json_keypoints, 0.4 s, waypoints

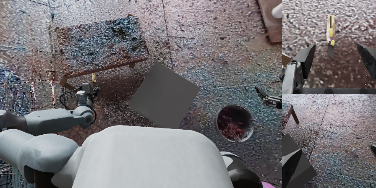R 307 -449 537, 76 31 -58, 39 -92 2, 101. L 342 332 119, 68 13 -72, 20 -98 1, 65. Camera 109 14 1202, 18 1 -98, 7 -100 0
{"right": {"points": [216.4, -486.3, 606.3, 283.4, -393.4, 535.8, 331.1, -505.0, 538.5]}, "left": {"points": [260.5, 316.1, 205.9, 350.5, 290.4, 119.7, 333.6, 373.5, 118.9]}}

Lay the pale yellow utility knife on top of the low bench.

{"left": {"points": [291.3, 329.1, 143.1, 382.7, 309.5, 59.0, 367.9, 383.2, 59.3]}}
